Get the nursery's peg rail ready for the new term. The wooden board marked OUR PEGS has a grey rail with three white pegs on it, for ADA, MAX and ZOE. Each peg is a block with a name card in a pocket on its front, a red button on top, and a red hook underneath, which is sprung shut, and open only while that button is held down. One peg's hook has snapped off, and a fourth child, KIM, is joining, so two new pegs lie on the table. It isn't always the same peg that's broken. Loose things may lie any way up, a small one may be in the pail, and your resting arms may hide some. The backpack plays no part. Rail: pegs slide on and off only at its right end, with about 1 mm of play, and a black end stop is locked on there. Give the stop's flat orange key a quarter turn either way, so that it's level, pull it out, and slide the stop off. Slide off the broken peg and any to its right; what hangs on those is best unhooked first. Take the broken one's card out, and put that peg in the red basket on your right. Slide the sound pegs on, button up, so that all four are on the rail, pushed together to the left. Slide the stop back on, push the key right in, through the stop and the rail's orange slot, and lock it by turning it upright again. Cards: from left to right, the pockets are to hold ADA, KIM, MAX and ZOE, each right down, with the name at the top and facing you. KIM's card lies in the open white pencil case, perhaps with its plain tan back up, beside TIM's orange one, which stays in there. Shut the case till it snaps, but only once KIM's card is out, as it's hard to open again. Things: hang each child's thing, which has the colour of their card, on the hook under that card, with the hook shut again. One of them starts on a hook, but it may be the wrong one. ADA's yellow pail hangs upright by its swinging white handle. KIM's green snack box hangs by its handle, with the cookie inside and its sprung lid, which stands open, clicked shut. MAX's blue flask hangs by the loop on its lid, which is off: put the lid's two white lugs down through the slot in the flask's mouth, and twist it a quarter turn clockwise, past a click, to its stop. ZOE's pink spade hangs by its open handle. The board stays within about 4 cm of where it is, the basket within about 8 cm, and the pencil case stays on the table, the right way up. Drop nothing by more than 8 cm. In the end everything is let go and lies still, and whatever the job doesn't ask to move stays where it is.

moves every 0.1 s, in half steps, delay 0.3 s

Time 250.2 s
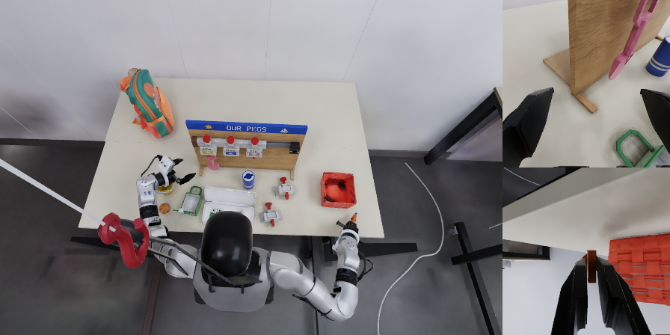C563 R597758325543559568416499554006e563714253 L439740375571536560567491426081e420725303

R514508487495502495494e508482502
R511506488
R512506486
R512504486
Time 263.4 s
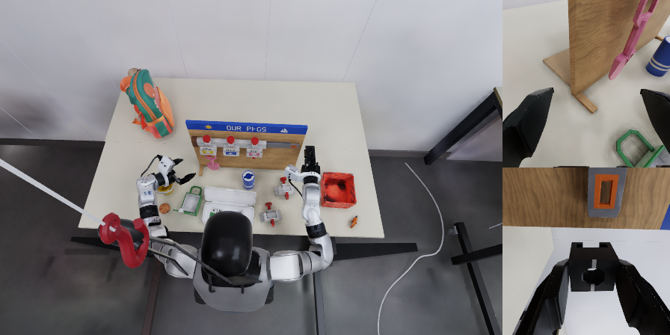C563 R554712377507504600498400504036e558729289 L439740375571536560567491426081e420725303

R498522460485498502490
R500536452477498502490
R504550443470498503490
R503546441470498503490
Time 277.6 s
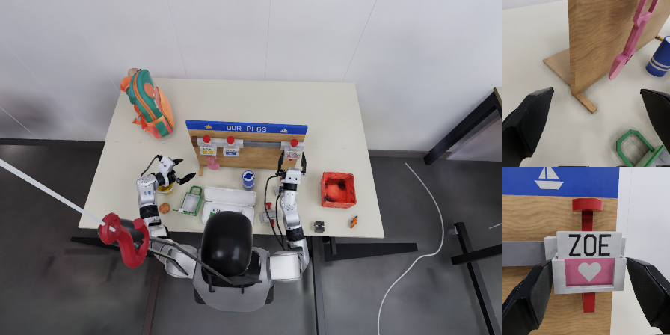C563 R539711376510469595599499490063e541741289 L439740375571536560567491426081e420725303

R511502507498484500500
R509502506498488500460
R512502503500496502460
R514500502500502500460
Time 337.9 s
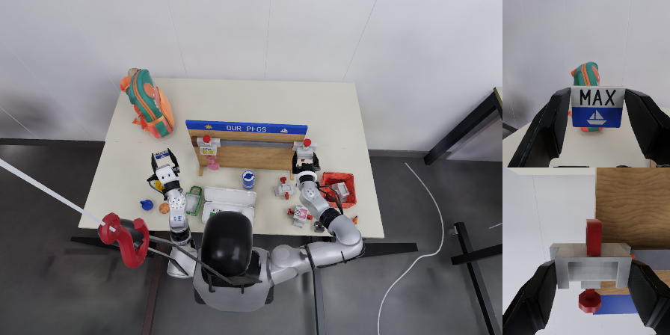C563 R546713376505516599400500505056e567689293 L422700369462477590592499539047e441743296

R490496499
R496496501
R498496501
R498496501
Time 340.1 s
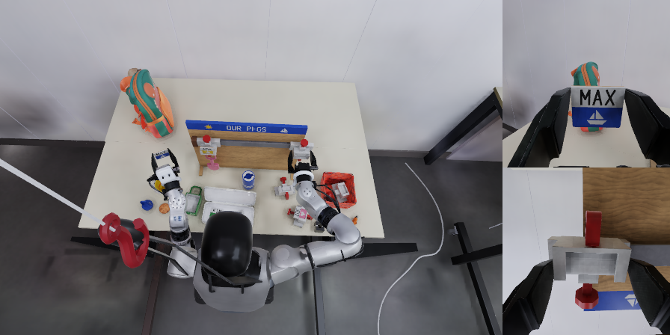C563 R543711376499514599400501499063e567689293 L422700369462477590592499539047e441743296

R491502502
R489502501
R485500500
R483498502
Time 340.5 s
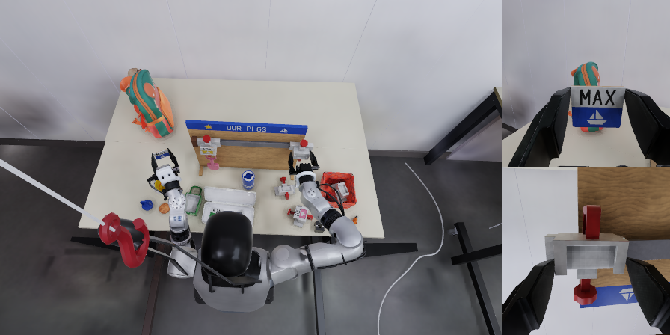C563 R543711376496515599400501496063e567688291 L422700369462477590592499539047e441743296

R479498501
R477498500
R481498501
R481498501
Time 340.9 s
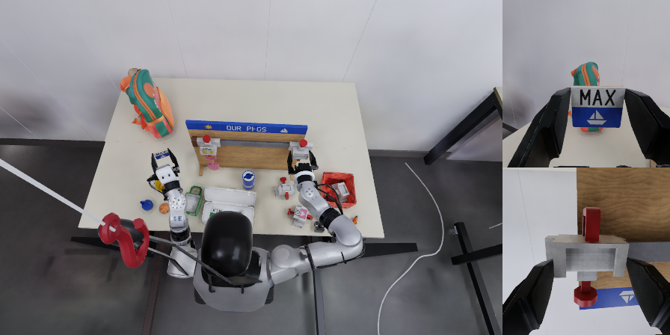C563 R542711376497515599400501497063e567689292 L422700369462477590592499539047e441743296

R481496501
R479496501
R481496501
R484496500
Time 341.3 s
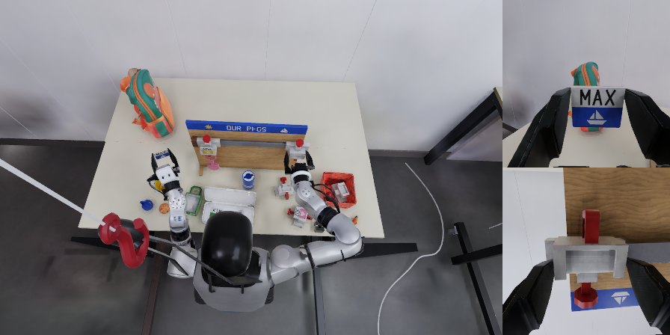C563 R539711376497516599400501497063e566689294 L422700369462477590592499539047e441743296

R481496501
R481496501
R481496501
R482496499
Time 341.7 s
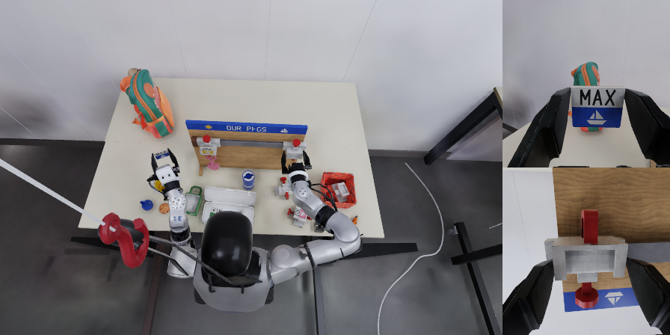C563 R537711376497516599400501497063e566689295 L422700369462477590592499539047e441743296

R484496500
R481496501
R481496501
R481494501
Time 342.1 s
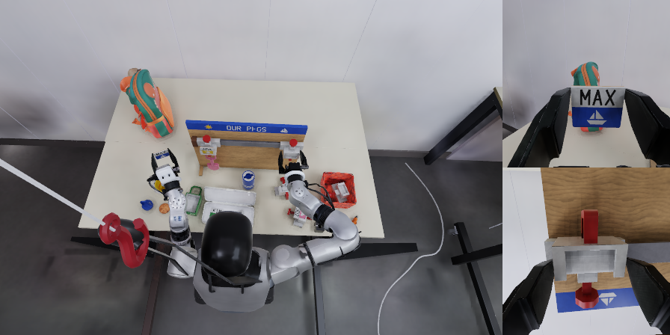C563 R534711376497516599400501497063e565690297 L422700369462477590592499539047e441743296

R484494500
R481494501
R481496501
R481496501
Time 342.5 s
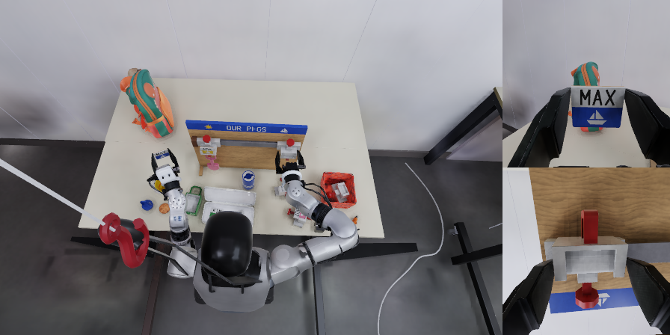C563 R532711376497516599400501497063e565690298 L422700369462477590592499539047e441743296

R481494501
R482494499
R482494499
R481496501
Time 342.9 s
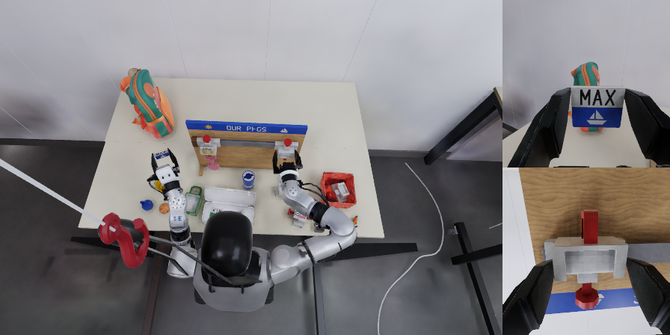C563 R529711377497516599400501497063e564691300 L422700369462477590592499539047e441743296

R481496501
R481494501
R483494502
R482494499
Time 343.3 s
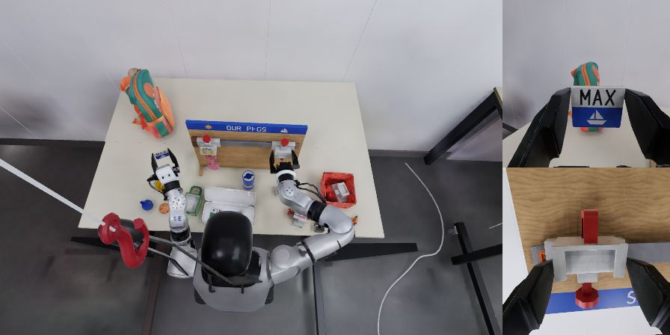C563 R526711377497516599400501497063e563691302 L422700369462477590592499539047e441743296

R484494500
R481494501
R481494501
R481494501
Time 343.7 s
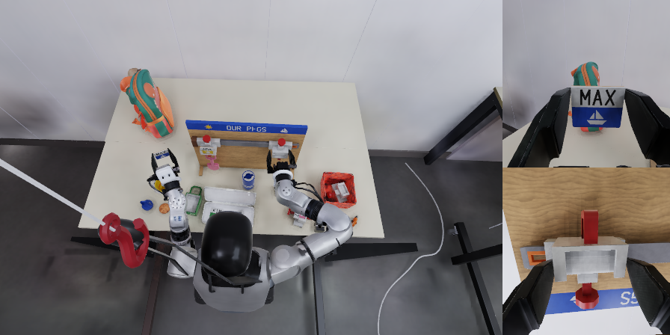C563 R524711377497516599400501497063e562692304 L422700369462477590592499539047e441743296

R483494502
R483494502
R483494502
R481492501
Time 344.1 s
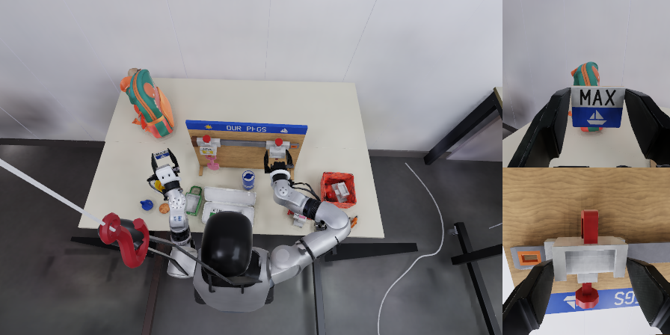C563 R521711377497516599400501497063e561692305 L422700369462477590592499539047e441743296

R483492502
R484494500
R483494502
R483494502
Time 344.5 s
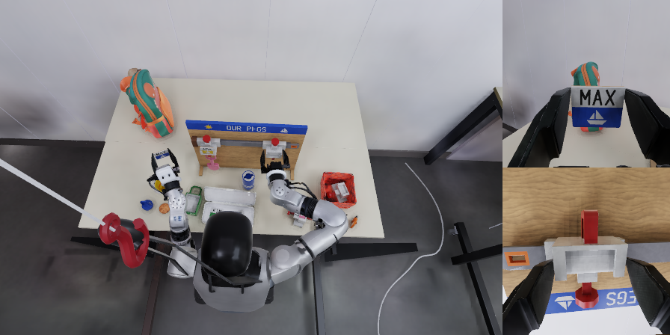C563 R518711377496516599400501496063e559692307 L422700369462477590592499539047e441743296

R483494502
R485494502
R485492502
R485492502
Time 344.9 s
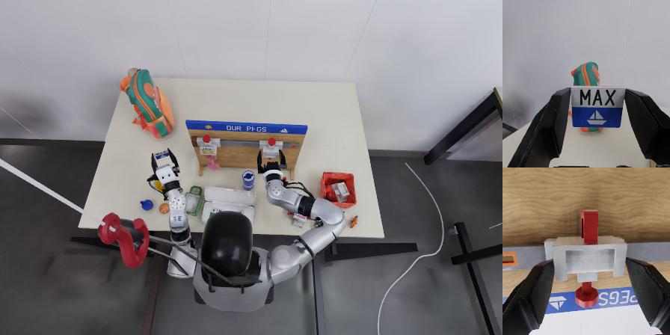C563 R516711377496516599400501496063e558693309 L422700369462477590592499539047e441743296

R483492502
R485492502
R491494502
R497494503
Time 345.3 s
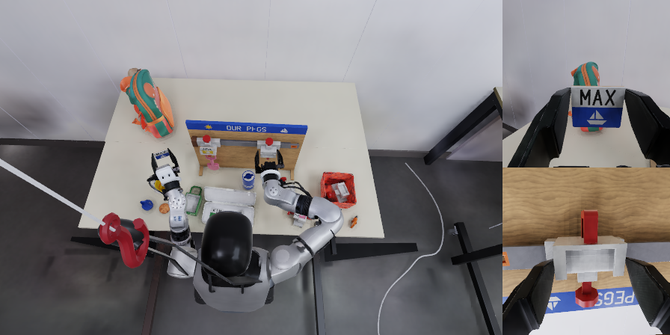C563 R513711377496516599400501496063e557693310 L422700369462477590592499539047e441743296

R497494503
R498492501
R498492501
R498494501
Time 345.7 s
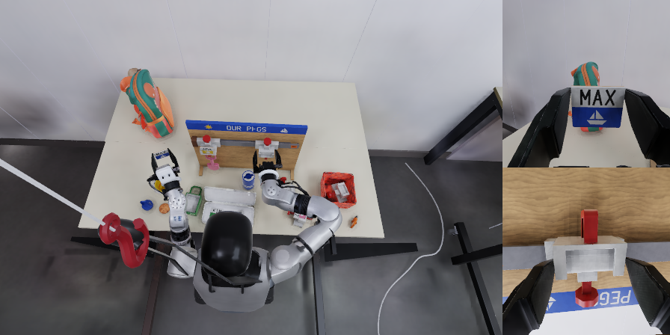C563 R512711377496516599400501496063e556693311 L422700369462477590592499539047e441743296

R498496501
hold
hold
hold
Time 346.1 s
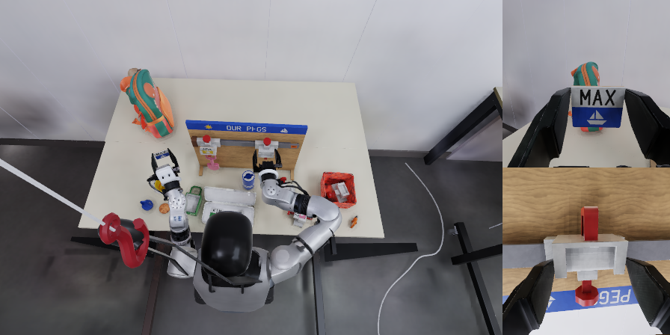C563 R512711377496515599400501496063e556693311 L422700369462477590592499539047e441743296

hold
R505498472500500502509
R509494447500500502509
R512506427487498501513
R509522422475496500509
R516542438459498498505
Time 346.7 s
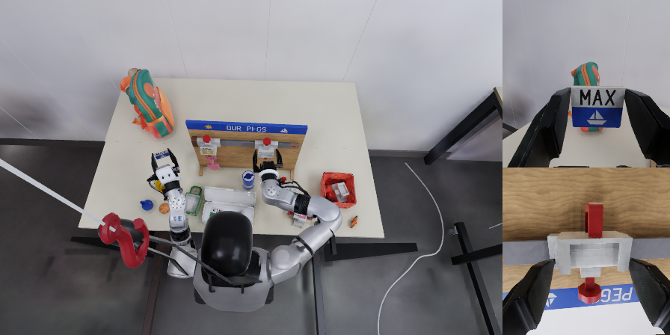C563 R513709374497514599400501497070e557692310 L422700369462477590592499539047e441743296

R516554453452496496500
R519562466448496495500
R520566468445496496500
R523566473445496496500
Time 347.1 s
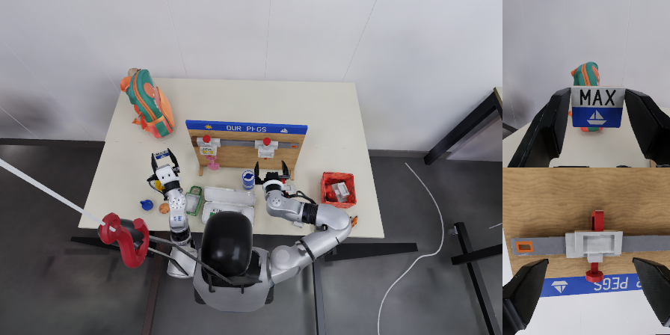C563 R516711365496527596400501496079e561689304 L422700369462477590592499539047e441743296

R526564478445498496500
R528564480445498496500
R530564481443500496500
R532564481443500496500
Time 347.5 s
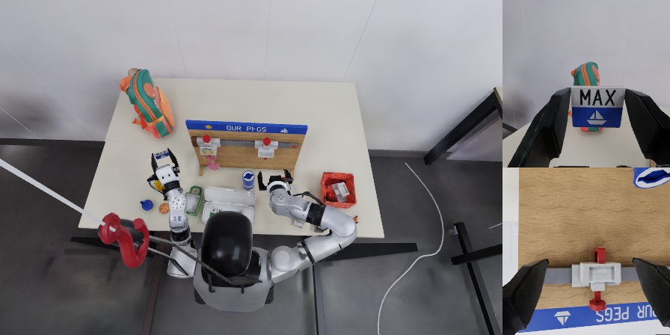C563 R519721360494556583400503491079e563685300 L422700369462477590592499539047e441743296

R530564481443500496500
R530562481445500496500
R532560481445500496500
R531558485445500498500
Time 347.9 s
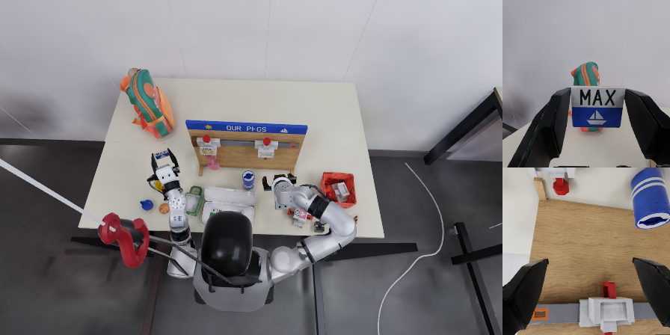C563 R524730358496577563401504489079e561684302 L422700369462477590592499539047e441743296

R532554489445500498500
R531550491449502497500
R531542493457504497500
R526534494463502499500
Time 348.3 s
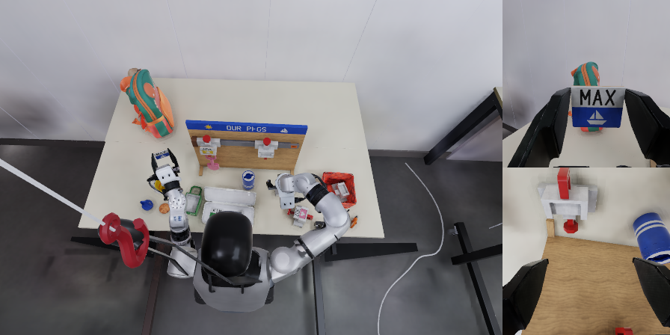C563 R528739357497593538401503485079e556684308 L422700369462477590592499539047e441743296

R524522496478504498500
R522518495482504498500
R520518495482504498500
R519522497480502497500
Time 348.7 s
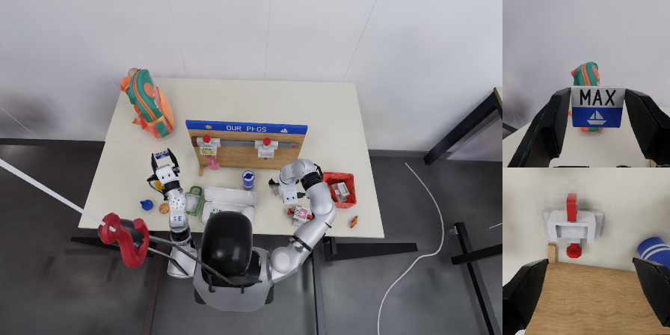C563 R530744357498598520401501484079e550686315 L422700369462477590592499539047e441743296

R521520497480504497500
R521518497482504498500
R523516500483504496500
R527508499489504493500
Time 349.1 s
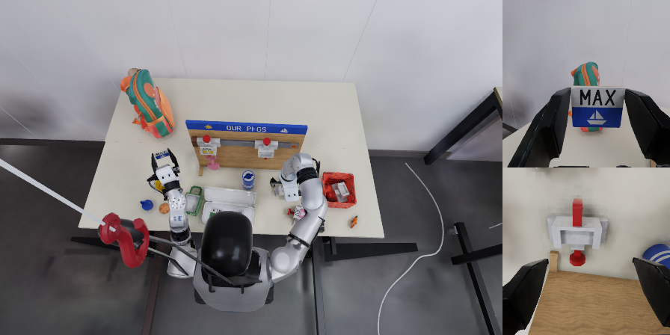C563 R531746358498599511401500484079e543688319 L422700369462477590592499539047e441743296

R535502499495506488500
R526498496498506493500
R519500497500504494500
R513500497
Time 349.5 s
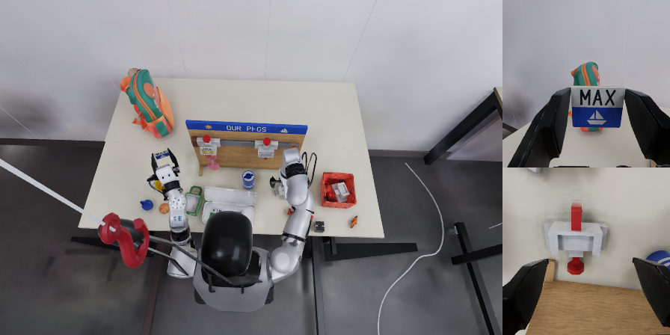C563 R532749358498600502401498483079e535689323 L422700369462477590592499539047e441743296

R509500496
R503502497
R505502497
R504502499
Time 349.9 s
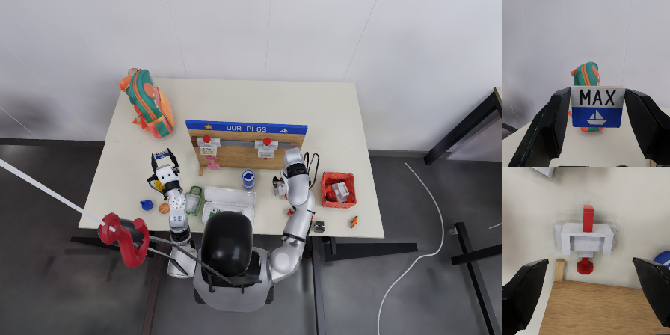C563 R534748358500600503401500485079e535689323 L422700369462477590592499539047e441743296

hold
hold
hold
hold
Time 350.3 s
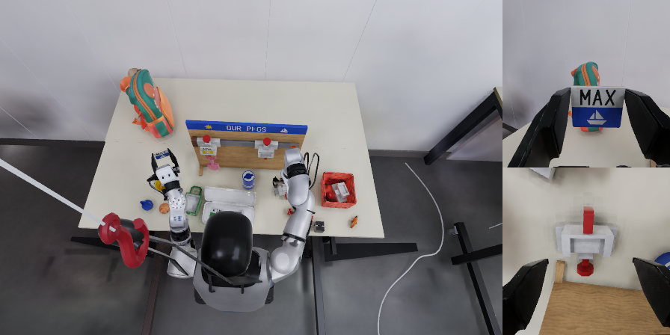C563 R534749357501600502401501485079e535689323 L422700369462477590592499539047e441743296

R502518499498502500500
R505534497
R507540496498504500500
R502532499
R498524500
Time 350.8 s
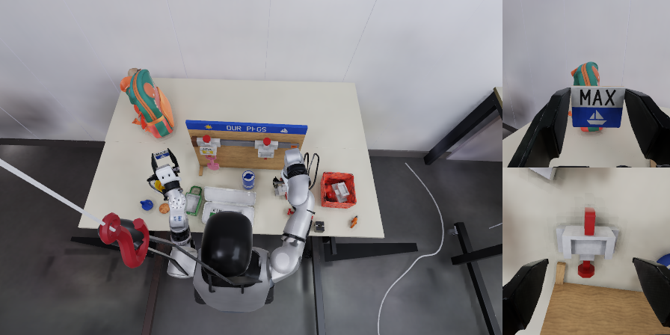C563 R535750357501600501401501485079e535690323 L422700369462477590592499539047e441743296

R496520501
R496518501
R496518501
R496518501
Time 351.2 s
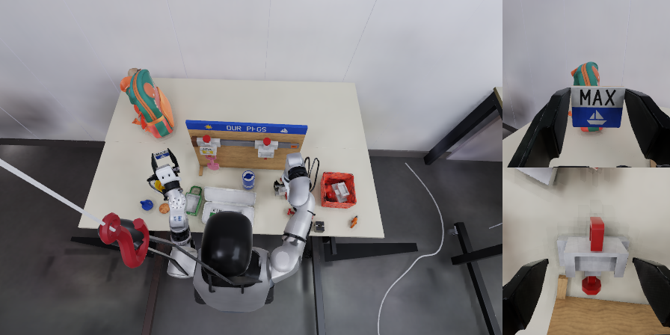C563 R536756357501600501401502487079e537694323 L422700369462477590592499539047e441743296

R496518501
R496514501
R498508501
hold
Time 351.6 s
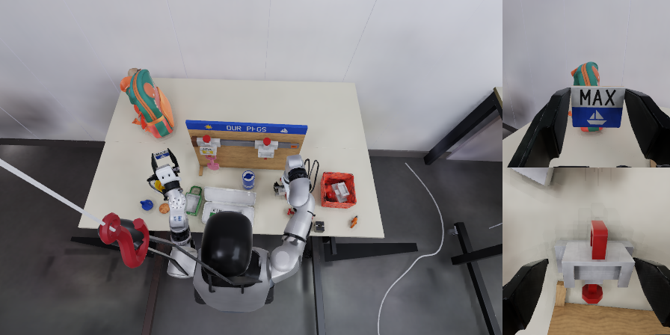C563 R536759357501600501401501487079e537695323 L422700369462477590592499539047e441743296

R500502500500502498460
R502502499500502498460
R496502499500500502460
R496500499500500502460e496494501
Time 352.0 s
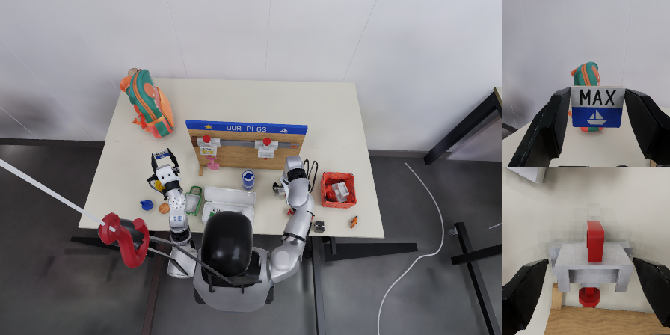C563 R536760357501600501401502487066e536696323 L422700369462477590592499539047e441743296

R496502499500500502460
R498502500500500500460
hold
hold
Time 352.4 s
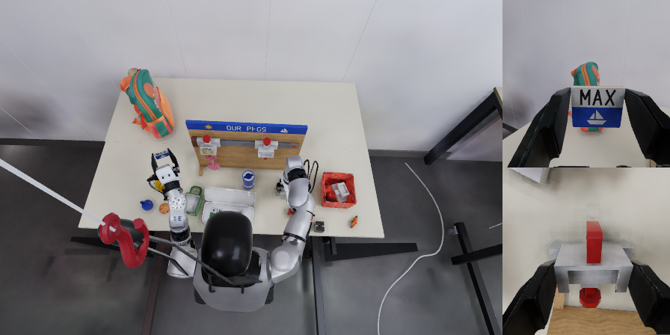C563 R536760357501600501401501487056e537696323 L422700369462477590592499539047e441743296

hold
hold
R500464492502500500490
R502426486506500501490
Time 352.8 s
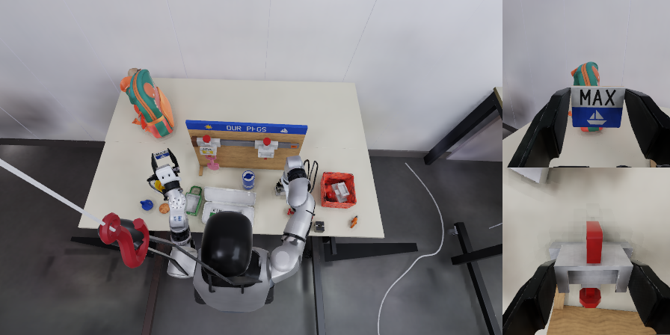C563 R536760357502600501401502487056e538695323 L422700369462477590592499539047e441743296

R498422467522500503490
R494440451534498504490
R489454446542500505490
R478458457544496505490
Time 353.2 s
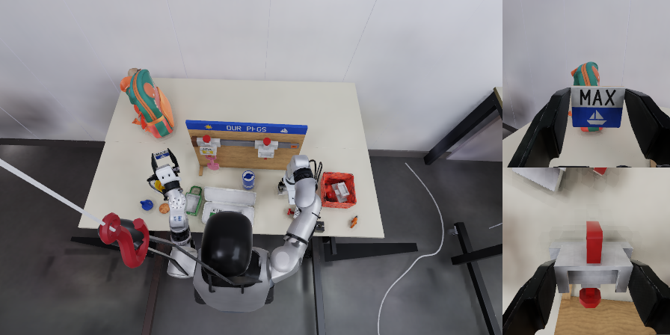C563 R539752355503600507401504490056e546690317 L422700369462477590592499539047e441743296

R484458473548496504490
R497456481549498502490
R500454498551498501490
R508452510551498501490
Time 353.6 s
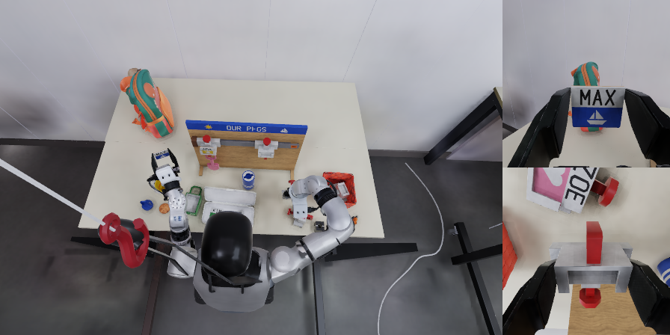C563 R540745345501596529400503493056e562685299 L422700369462477590592499539047e441743296

R510452519551498501490
R514450526552500499490
R513450528552500499490
R516450527550502498490
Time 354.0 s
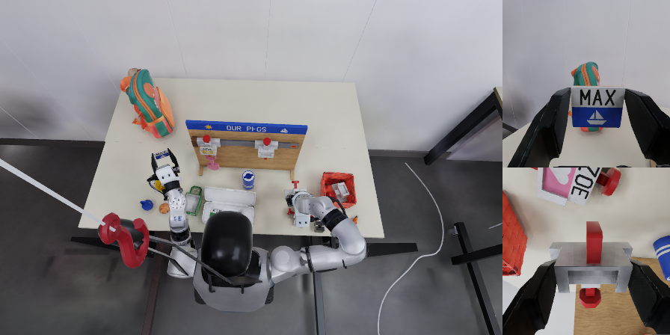C563 R543739344500584554400503495056e567683285 L422700369462477590592499539047e441743296

R518452525550502498490
R518450527550502498490
R519450532550502498490
R519448538552502499490
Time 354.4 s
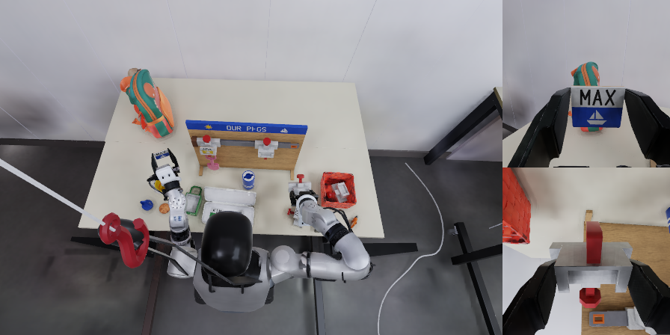C563 R545732347501566575400503498056e567683276 L422700369462477590592499539047e441743296

R522448551552502499490
R522448559552502499490
R526446568550504498490
R527448565546506497490
